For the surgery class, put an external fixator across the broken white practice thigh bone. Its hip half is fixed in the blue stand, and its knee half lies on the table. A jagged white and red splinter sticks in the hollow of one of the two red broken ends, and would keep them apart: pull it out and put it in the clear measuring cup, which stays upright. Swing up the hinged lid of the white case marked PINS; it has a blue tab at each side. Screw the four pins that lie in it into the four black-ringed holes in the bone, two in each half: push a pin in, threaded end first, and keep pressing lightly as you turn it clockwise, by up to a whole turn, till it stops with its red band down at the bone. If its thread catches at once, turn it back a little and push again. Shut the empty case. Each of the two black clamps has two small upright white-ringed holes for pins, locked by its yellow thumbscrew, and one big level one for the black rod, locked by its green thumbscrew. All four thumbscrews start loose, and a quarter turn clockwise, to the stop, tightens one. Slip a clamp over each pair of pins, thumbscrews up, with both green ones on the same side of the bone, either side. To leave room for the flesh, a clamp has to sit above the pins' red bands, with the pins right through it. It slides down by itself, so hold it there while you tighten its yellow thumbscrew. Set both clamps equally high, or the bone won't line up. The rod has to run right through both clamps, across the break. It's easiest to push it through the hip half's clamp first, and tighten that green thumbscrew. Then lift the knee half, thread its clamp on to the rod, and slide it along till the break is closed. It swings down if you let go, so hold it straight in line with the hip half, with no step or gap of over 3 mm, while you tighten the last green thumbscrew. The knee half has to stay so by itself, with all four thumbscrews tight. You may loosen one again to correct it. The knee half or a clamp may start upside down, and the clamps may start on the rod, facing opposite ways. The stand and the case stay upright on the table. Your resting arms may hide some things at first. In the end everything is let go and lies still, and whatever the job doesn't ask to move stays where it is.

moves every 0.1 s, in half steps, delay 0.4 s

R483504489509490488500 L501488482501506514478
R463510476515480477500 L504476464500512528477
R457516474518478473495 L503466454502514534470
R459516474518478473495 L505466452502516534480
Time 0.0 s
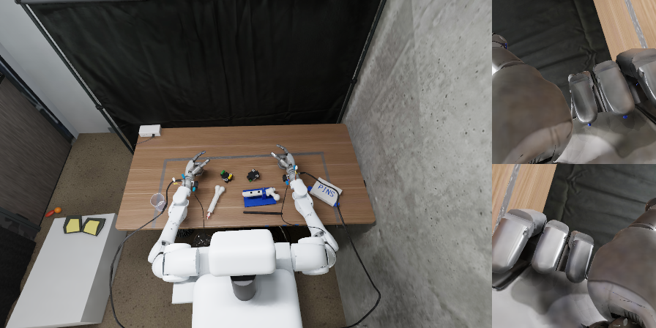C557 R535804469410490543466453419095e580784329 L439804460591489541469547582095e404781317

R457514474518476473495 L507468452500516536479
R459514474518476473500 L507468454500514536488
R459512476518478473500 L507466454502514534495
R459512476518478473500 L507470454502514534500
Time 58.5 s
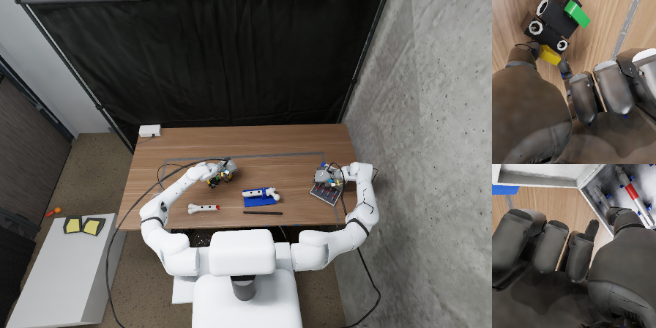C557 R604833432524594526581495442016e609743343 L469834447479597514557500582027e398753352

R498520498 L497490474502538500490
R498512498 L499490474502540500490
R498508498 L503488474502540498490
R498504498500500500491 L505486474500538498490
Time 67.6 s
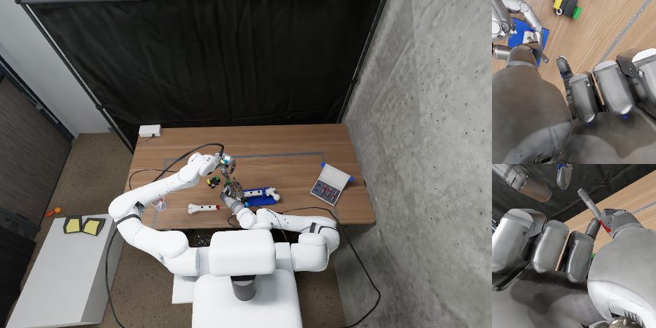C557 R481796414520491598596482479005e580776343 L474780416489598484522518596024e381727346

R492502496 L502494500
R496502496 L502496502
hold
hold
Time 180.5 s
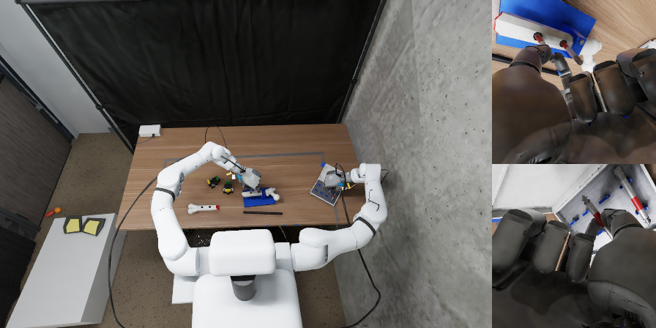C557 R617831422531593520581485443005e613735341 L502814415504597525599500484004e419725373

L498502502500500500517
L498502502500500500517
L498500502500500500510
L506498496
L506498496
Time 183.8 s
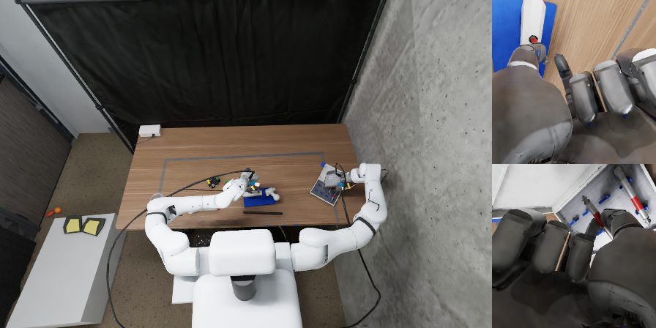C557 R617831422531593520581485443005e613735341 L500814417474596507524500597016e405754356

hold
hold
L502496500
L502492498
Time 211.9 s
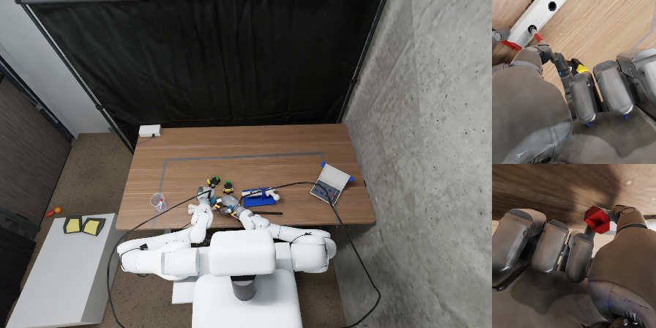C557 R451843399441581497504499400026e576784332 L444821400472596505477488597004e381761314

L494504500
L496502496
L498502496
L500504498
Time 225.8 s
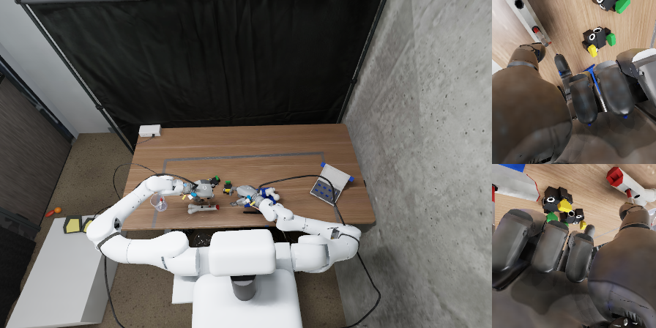C557 R478813399445584496507500400041e604764330 L441813399484596521587504549016e370723322

R578480510507496490500
R580484510507494490495
R578484510505494490495
R583488515505496488500e524428471
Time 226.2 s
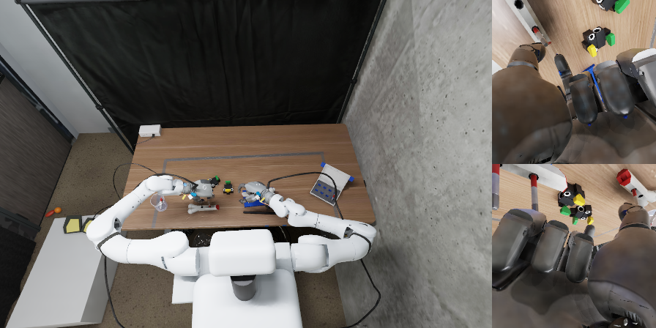C557 R491807400449586496511502401036e613751327 L441813399484596521587504549016e370723322

R553492513504498492500e513460479
R554496509504498492493
R564494506502494492493
R584492511505494488500
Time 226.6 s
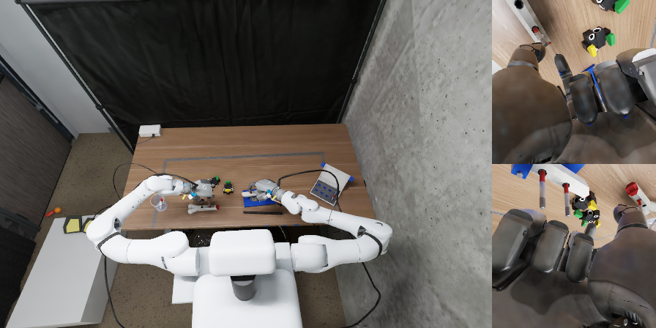C557 R505804401454589496516504401030e619738322 L441813399484596521587504549016e370723322

R562496505502496492500
R572496506505496490494e503504448
R584496509505496488494e503528438
R590494509503496488500
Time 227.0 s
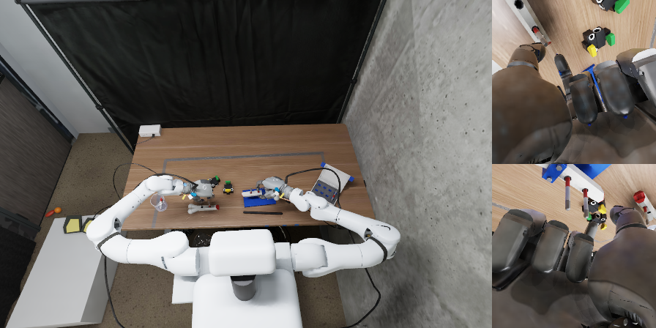C557 R514802402458591497519505402023e621733316 L441813399484596521587504549016e370723322

R557494511
R553496515504498494500e496538472
R565502512507492490500e494546472
R579496522509494488500
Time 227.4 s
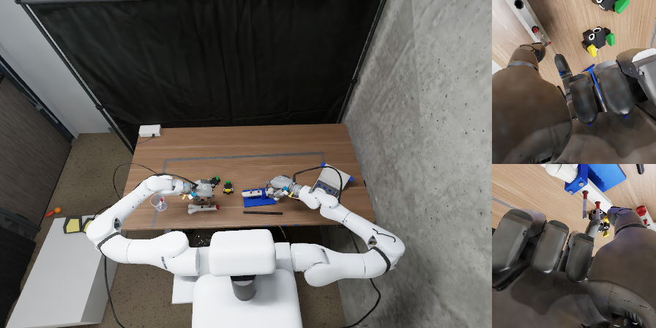C557 R528802402465594497525506403017e621736307 L441813399484596521587504549016e370723322

R581496527509494486500
R581504523509492484500e496516500
R583510519507490482500e494522504
R549500519504496492500 Le500510496
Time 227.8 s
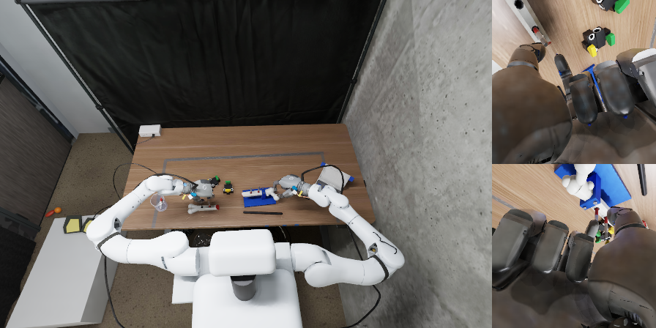C557 R539802403471596498530507405017e621741302 L441813399484596521587504549016e370723322

R549500519507496490500 Le500510496
R561508513507490486500
R577508518507490484500e497510516 L502504498
R551502517505496490500e493522510
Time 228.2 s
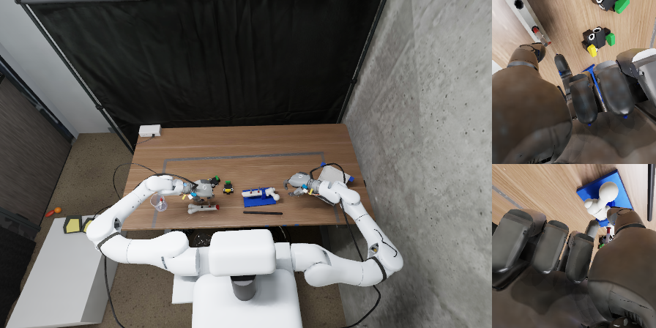C557 R553804406481598501536508407017e620743302 L441812399484596521587504549016e370724322

R547502519506496492500
R561504517509490486500
R579510518507490482500
R549504513505494490500e495514516
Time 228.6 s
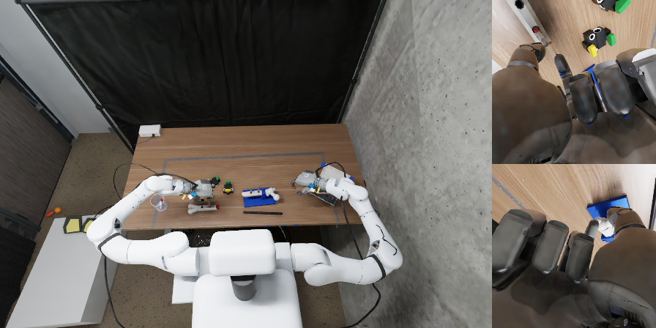C557 R564806408490599503543507410017e620743305 L441813399484596521587504549016e370724321

R547504513505494490500e491522518
R557506517507492488500
R573504522509490486500
R547500515504494492500
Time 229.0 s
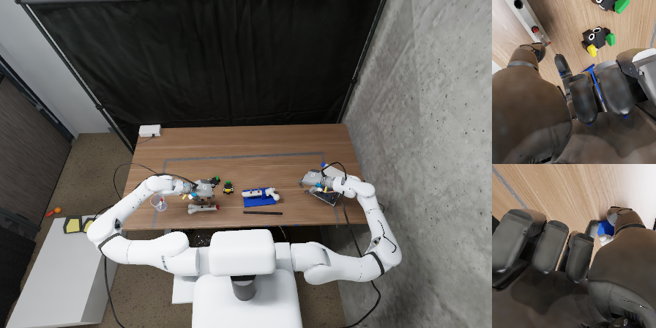C557 R576808410499600507551506414017e620744308 L441813399484596521587504549016e370725321

R545508515502494492500
R557520513505488488500e494500536
R567524514505486486500
R559522517503484488500
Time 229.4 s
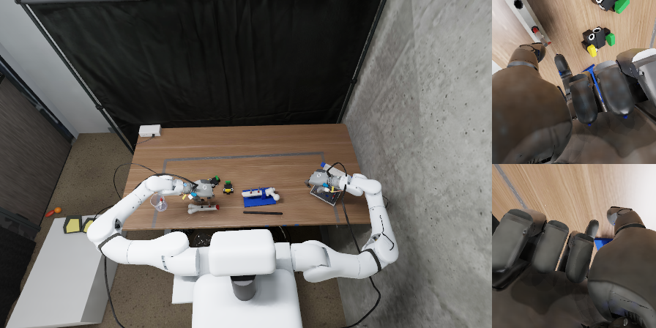C557 R586810412506599511555506417017e619745312 L441813399484596521587504549016e370725321

R557526517501484488500
R553526517503484490500e497472546
R527510514502490496500e503470526
R540520506499490490500
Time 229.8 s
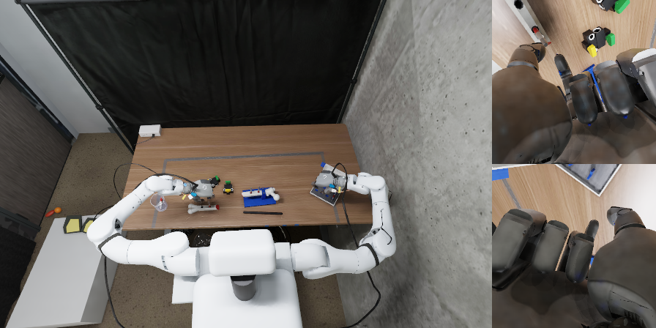C557 R599817413516598513565500424017e618744319 L441813399484596521587504549016e370725321

R552534507499484488500
R551534511501484490500
R529518512502490494500
R526516509500492494500
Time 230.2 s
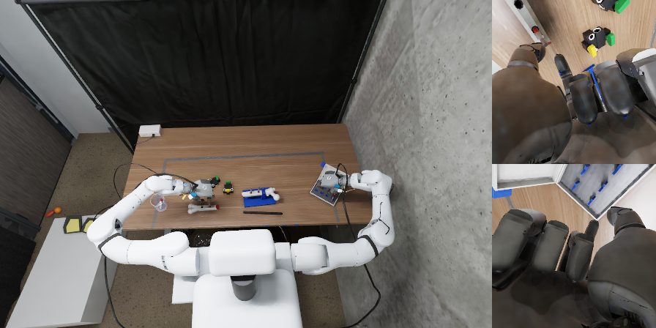C557 R608822414521597516572496430017e617741326 L441813399484596521587504549016e370725321

R530518506500492494500
R526516507500492494500
R520514507500494496500
R516510507500496496500
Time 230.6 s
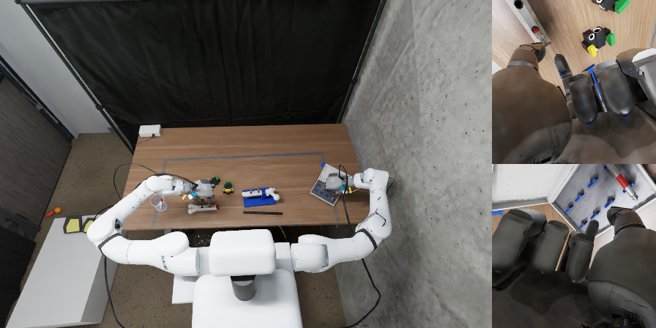C557 R616828415526595518577491437017e616740332 L441813399484596521587504549016e370725321

R514508505500496498500e499488512 Le500510496
R512506503500496498500e499486510 Le500510496
R520508499500496496500
R518508501500498496500
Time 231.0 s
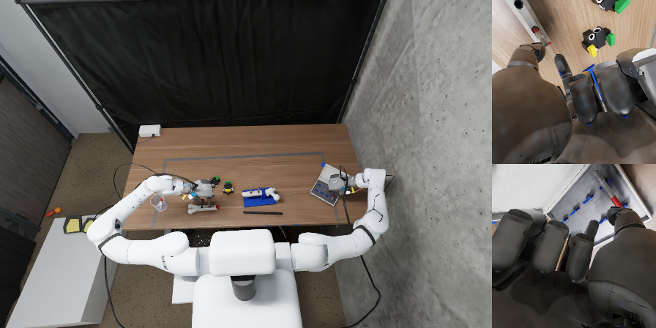C557 R621831416529594519580487441017e615740335 L441813399484596521587504549016e370725321

R516508503500498496500
R506504504
hold
hold
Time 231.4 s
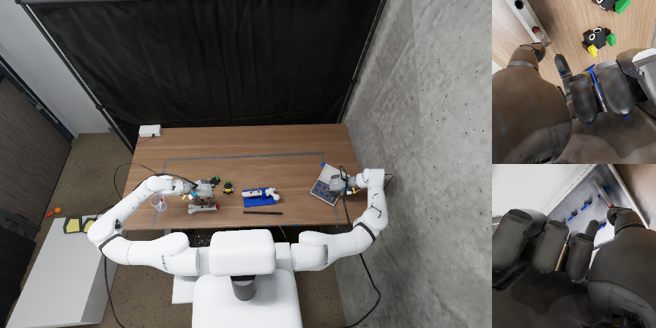C557 R623833416530593520581486443017e614739337 L441813399484596521587504549016e370726321

hold
hold
R500510500
R500520498
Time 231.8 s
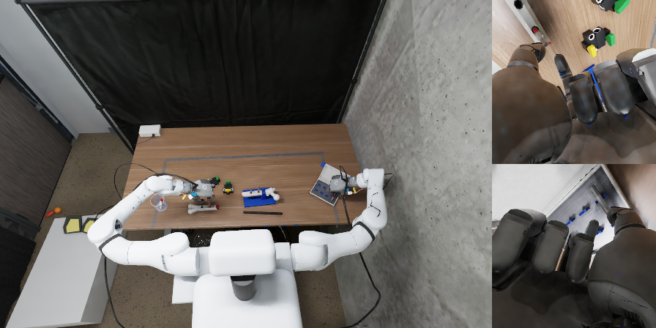C557 R624833417530593520582485444017e614739338 L441813399484596521587504549016e370726321

R498526494
R500522492
R500518494
R500516498
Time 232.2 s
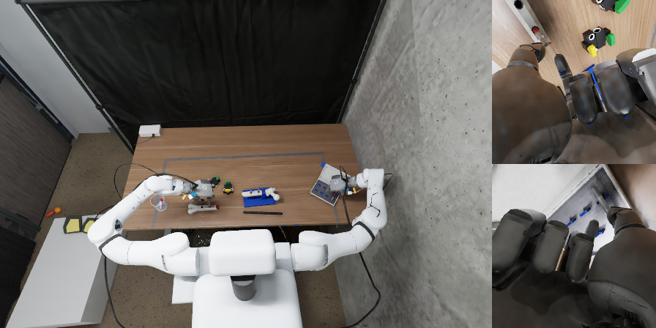C557 R624834417530593521582486444017e614740338 L441813399484596521587504549016e370726321

R500514498
R500514498
R500512498
R500512498e500494504
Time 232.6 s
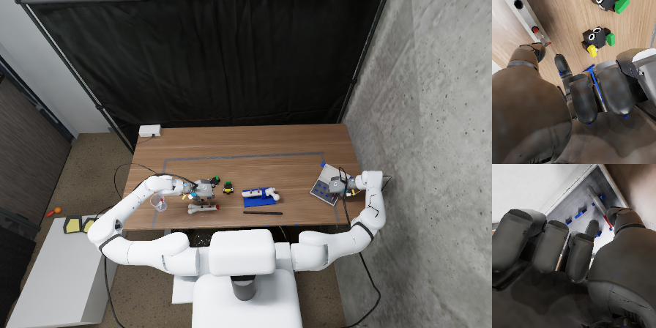C557 R624838416530593521582486444017e613741338 L441813399484596521587504549016e370726321

R500506498500500502490e502492502
R510502497500500498490
R506498498
hold
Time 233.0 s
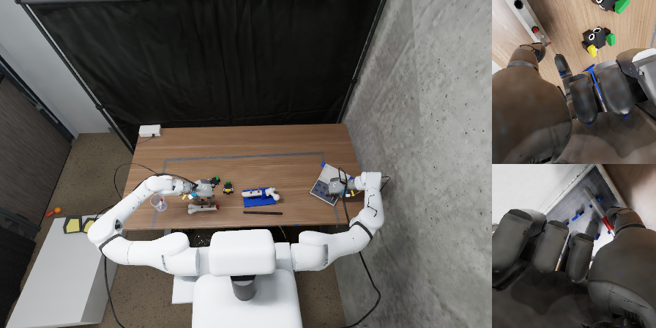C557 R622840417529593521582487444017e612742339 L441813399484596521587504549016e370726321

hold
hold
hold
hold
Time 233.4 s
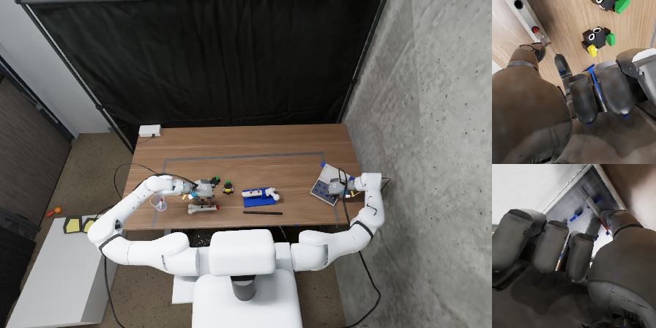C557 R624841416530593521582486444005e613741339 L441813399484596521587504549016e370726321

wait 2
R500478500
R500456500
R502442502
R500440504
R500462504
R500484504
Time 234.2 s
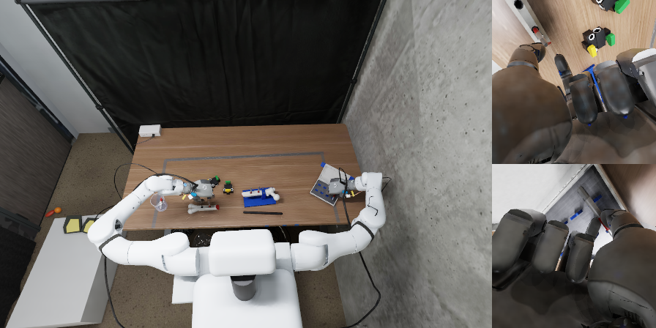C557 R624837416530593520582486444005e614739337 L441813399484596521587504549016e370726321

hold
hold
hold
R484470495 L521480511492486498500
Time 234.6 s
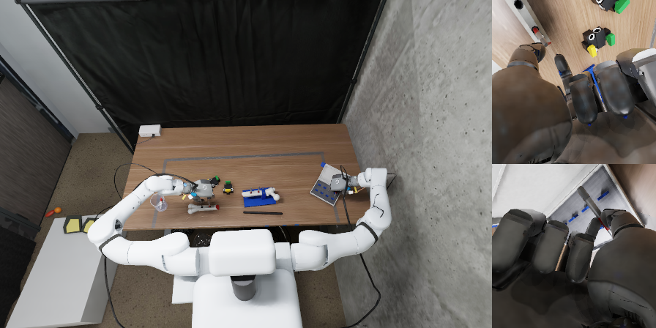C557 R624830416530593521582486444005e616735335 L441813399484596521587504549016e370726321

R470442490502498500500 L541462522484470497500
R452448493508492496500 L544458529486470497500
R440472493512488495500 L539464522490478497500
R429490488514484495500 L537468520490480497500
R461500486506488494500 L523480513494486498500
R457500486506488494500 L523480513494486498500
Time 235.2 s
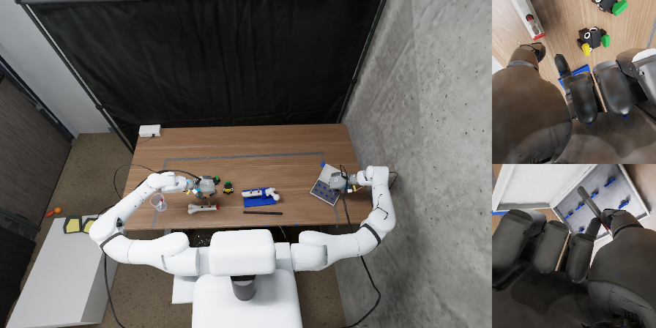C557 R618821416530592524582488444005e618731330 L447807402483598510578507562016e371727324

R440494493512488495500 L527476514490482497500
R420490494516486497500 L537468518490480495500
R449498487508490498500 L525478513494486498500
R447498487508490498500 L523478513494486498500e507514514
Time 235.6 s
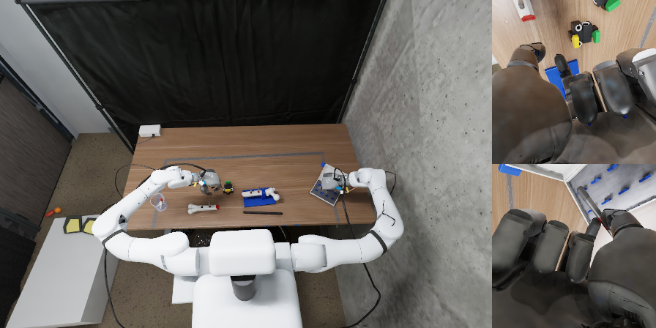C557 R608819415531589533586489450005e621727322 L452803405484599501570510571016e372727327

R438494495512488497500e502542468 L529474516490482497500e511516519
R422490492514484497500e500562466 L539468520490478495500
R442490495510492501500 L527478514494486498500
R444484501512492501500 L525476513494486498500
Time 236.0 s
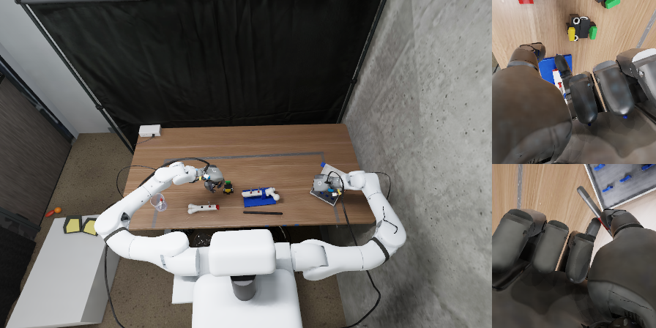C557 R596817415530585543589492455005e621730316 L457798408486599493561514578016e373728330

R438486501514488497500 L529472516490482497500
R422488496516484497500e491554481 L537466520490478497500
R448492497510490499500e489554487 L525476513494486498500
R440488499510492503500 L525474511494486498500
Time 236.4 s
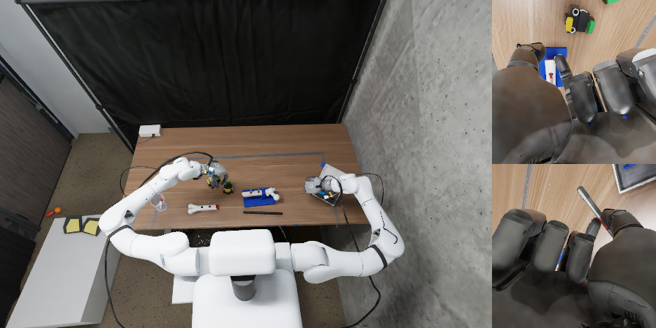C557 R585815415528580552592493462005e621737312 L462794410490598484551519584016e375730334

R436482504516488497500 L529472516490482497500
R420484498516484497500 L539464520490480495500
R446494495510490499500 L525476513494486498500
R448496495510490499500e490528499 L523476515494484498500
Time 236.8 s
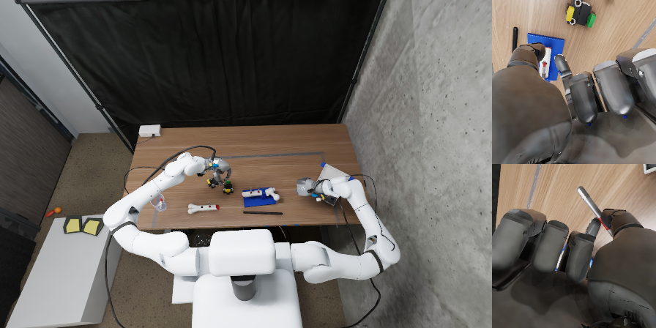C557 R573813414526575561595493468005e620744309 L467789413494597476540524588016e378730339

R438492499512490497500e490530501 L529472516490480497500
R416486495514486499500 L537464518490478497500
R444490499510490499500 L525474515494486498500
R446492497510490499500 L512488509
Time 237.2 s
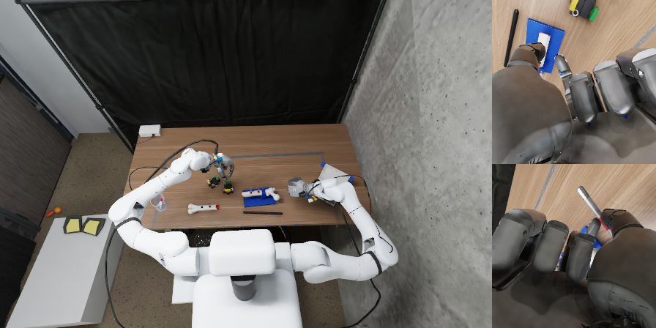C557 R562811414523568570597493475005e619747308 L473785416499595470529529591016e381731345

R436490498514488497500 L500498504
R418488495516484497500
R444494495508490498500
R444492495508490498500
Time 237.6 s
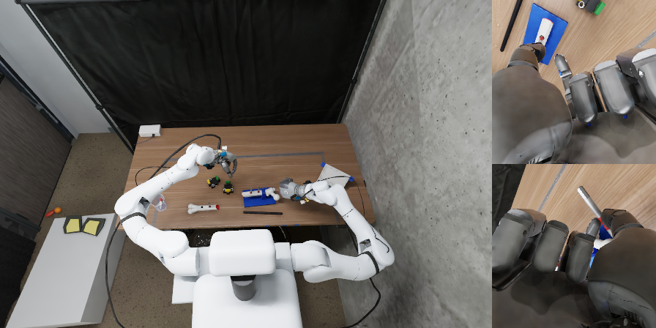C557 R551808414519562576598493481005e617750309 L478780418504594465521533592016e385730350

R436488498514488497500
R418486495516484499500
R442492495508490500500
R442492497508490498500
